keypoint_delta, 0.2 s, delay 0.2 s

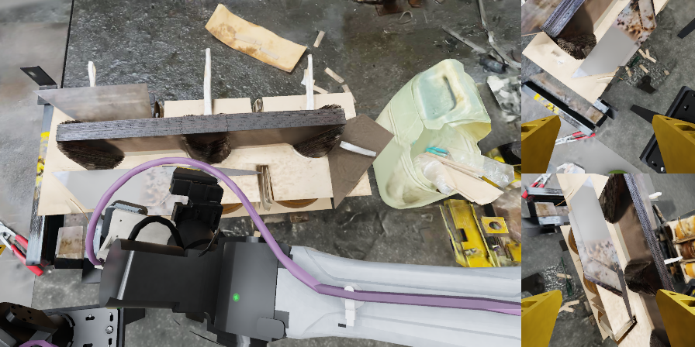R -112 449 89, -44 70 57, 27 -50 82, 93. L -378 437 71, 41 84 35, 63 1 -77, 93. Camera 575, 4 95 32, 100 -4 0

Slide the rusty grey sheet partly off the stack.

R452526499494497498465481495 L508521509509491485534491503
